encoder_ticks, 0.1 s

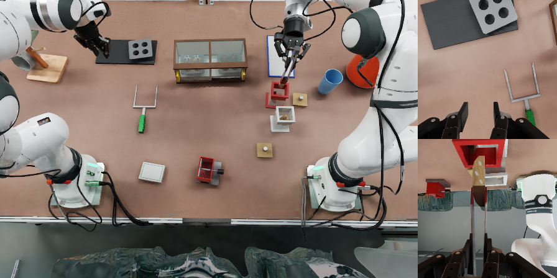R joints 12 39 1 -85 25 52 21, 370 -326 254, -96 12 -25, -12 -99 -1, 27. L joints 34 -22 -49 -141 -19 123 14, 427 416 241, 0 0 -100, -25 -97 0, 41. Camera -234 -27 1034, 36 1 -93, 1 -100 -1
2179,2493,2061,1075,2333,2643,2290,27,2440,1799,1492,447,1831,3450,2209,41

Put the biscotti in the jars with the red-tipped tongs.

2183,2504,2063,1079,2318,2646,2283,25,2440,1799,1492,447,1831,3450,2209,40
